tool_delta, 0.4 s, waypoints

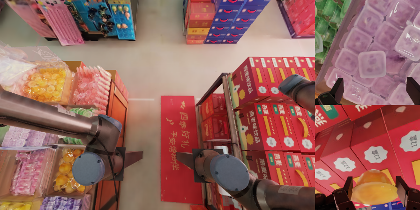R 718 626 306, 21 86 46, -90 0 43, 62. L -822 809 200, 2 100 0, -88 2 -47, 88. Camera 1017, -2 95 32, 100 2 0

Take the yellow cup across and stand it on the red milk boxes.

R500500500500500500485 L506506502502497556500
